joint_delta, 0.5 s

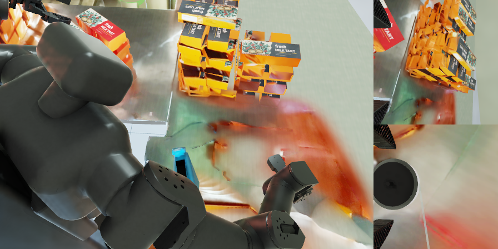R joints -38 -35 56 -56 15 33 56, 450 -370 20, 0 0 -100, 93 -37 0, 105. L joints 30 37 77 -122 13 49 -92, 269 541 489, 71 -41 -57, -51 -86 -2, 105. Camera -30 -362 1115, 37 39 -85, 73 -68 0

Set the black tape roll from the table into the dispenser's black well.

R491530504566499465484500
